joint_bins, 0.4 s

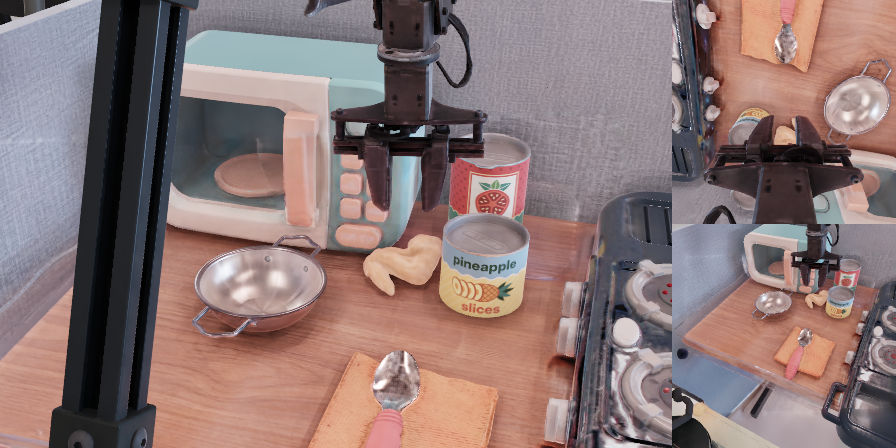R joints -1 23 -7 -1 73 -11, 384 -16 122, 0 -4 -100, -17 98 -4, 25. Camera -172 -142 413, 83 26 -49, 30 -95 0

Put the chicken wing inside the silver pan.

139 169 88 101 140 57 111
